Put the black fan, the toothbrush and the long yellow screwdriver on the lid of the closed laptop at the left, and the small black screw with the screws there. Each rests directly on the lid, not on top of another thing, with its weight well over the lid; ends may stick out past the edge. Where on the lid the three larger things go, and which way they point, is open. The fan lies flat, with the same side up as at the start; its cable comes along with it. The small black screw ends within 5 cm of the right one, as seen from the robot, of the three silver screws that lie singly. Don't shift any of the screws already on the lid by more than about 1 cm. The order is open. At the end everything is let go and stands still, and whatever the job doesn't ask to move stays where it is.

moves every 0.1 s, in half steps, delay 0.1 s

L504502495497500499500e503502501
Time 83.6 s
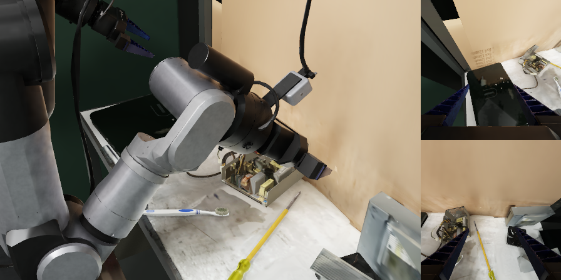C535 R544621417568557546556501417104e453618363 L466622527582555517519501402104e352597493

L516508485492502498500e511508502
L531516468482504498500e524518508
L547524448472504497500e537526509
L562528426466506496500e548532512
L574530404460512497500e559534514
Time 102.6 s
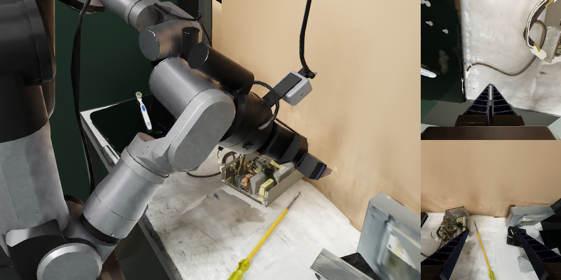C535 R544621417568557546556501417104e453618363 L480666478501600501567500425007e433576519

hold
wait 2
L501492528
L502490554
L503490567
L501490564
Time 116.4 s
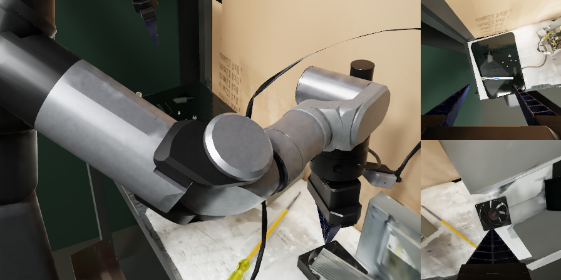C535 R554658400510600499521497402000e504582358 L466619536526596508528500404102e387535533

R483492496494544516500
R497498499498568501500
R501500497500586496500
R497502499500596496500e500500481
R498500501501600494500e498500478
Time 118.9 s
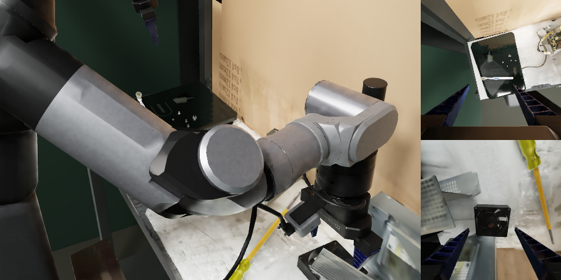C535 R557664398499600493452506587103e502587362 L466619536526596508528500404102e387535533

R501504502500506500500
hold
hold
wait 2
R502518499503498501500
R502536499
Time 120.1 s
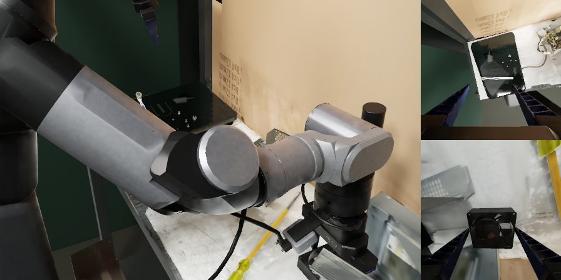C535 R557674398499600494455505589103e501589365 L466619536526596508528500404102e387535533

R499504498500500500460
R500500500500500500460
R500500500500500500460
R501500497500500500460
R502500499500500500460
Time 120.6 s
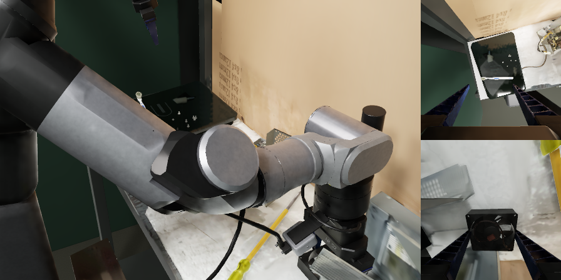C535 R557675398499600494455505589090e501589365 L466619536526596508528500404102e387535533

R499488503
R499476503
R494452516
R485438529
R492460524
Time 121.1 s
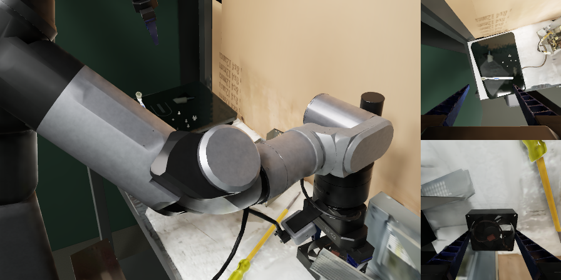C535 R556668400498600493455505589090e501588364 L466619536526596508528500404102e387535533

R501486509
hold
hold
R487496506500484500490
R474496515500468500490
R464498518500462500490
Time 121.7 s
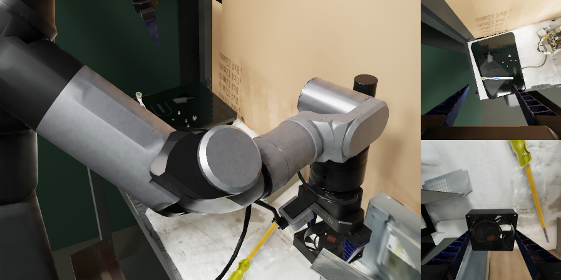C535 R553664403500600494445505583090e501588363 L466619536526596508528500404102e387535533

R464498518500462500490
R466498517500462500490
R466500517498462501490
R465500516498462501490
R464500518500462500490e501494483
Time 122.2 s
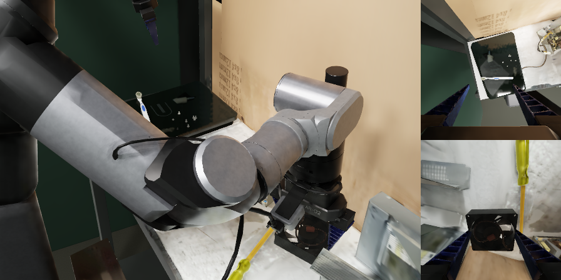C535 R546663408502600494422505562090e500590359 L466619536526596508528500404102e387535533

R463500517500462500490e504492483
R466500517500460500490
R468498521500460500490
R466500517500462500490
R464500518500462500490
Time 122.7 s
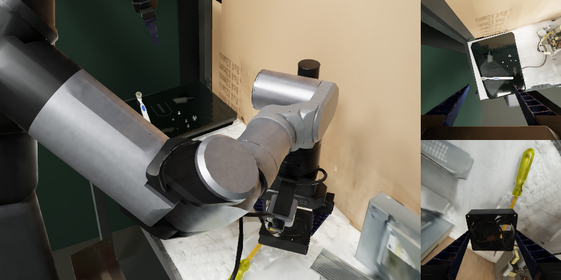C535 R537663413504600495405505531090e500589357 L466619536526596508528500404102e387535533

R464502518500462500490
R464502518500462500490
R466502517500462500490e508490497
R466502517500462500490e509488499
R467500519500462500490
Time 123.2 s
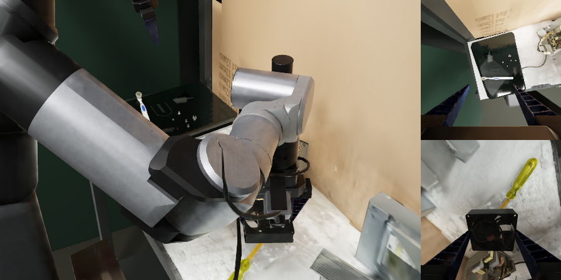C535 R529663417505600496400505496090e500588356 L466619536526596508528500404102e387535533

R465500520500462500490
R465500520500462500490
R465502523500462500490
R465502523501462502490
R465502523501462502490
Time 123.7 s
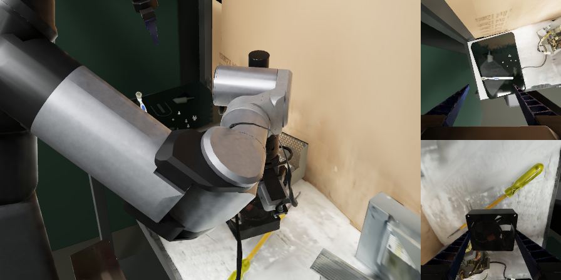C535 R521663422506600498407505462090e501588357 L466619536526596508528500404102e387535533

R465502523500462500490
R464502521500462500490
R464500521500462500490
R468504521503462501490
R468506521503460501490
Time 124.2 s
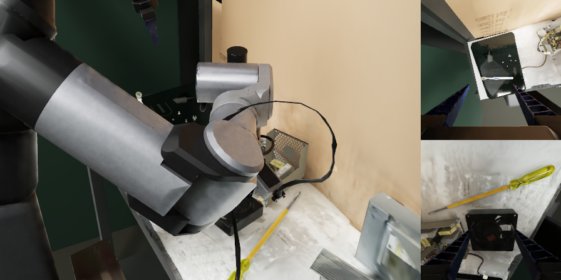C535 R512664427506600501429505430090e501588361 L466619536526596508528500404102e387535533

R472516516500466500490
R472524516500474500490
R484518508500486500490
R492518503
R497522502
